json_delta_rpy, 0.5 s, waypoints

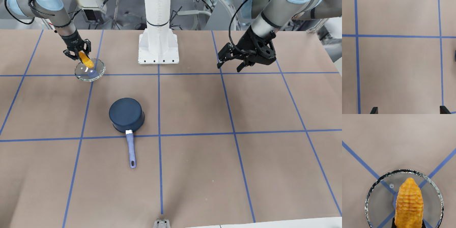R 195 -401 127, 0 0 -100, -64 77 0, 34. L 427 276 306, 0 -24 -97, -1 -97 24, 88. Camera 854 -1 808, -42 6 -91, 6 100 4

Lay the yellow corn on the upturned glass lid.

{"right": {"position": {"x": 4.2, "y": -2.7, "z": -56.2}, "rotation": {"roll": 0.1, "pitch": 0.0, "yaw": -0.1}, "grip": 0.00}, "left": {"position": {"x": -0.3, "y": 0.7, "z": 0.3}, "rotation": {"roll": 0.1, "pitch": 0.1, "yaw": 0.0}, "grip": 0.99}}
